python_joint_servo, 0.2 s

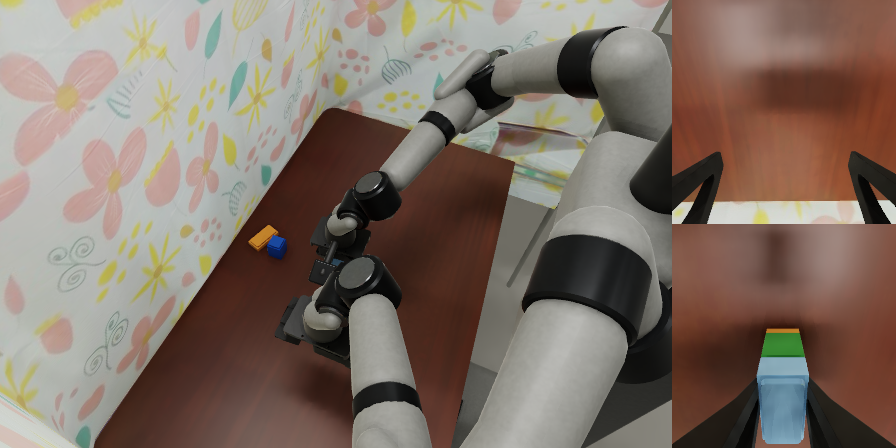R joints -47 28 -76 -108 -14 67 -58, 374 -28 69, 0 0 -100, 100 7 0, 31. L joints -55 73 -75 -141 -6 59 -58, 302 189 170, -1 1 -100, -100 -2 1, 89. Camera 155 460 930, 25 -53 -81, -91 -43 0
right.servo_j([-0.827, 0.491, -1.333, -1.878, -0.247, 1.164, -1.017])
right.gripper.move(0.031)
left.servo_j([-0.957, 1.277, -1.306, -2.463, -0.110, 1.026, -1.017])
left.gripper.move(0.089)

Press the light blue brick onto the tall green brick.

right.servo_j([-0.818, 0.489, -1.337, -1.871, -0.251, 1.158, -1.011])
right.gripper.move(0.012)
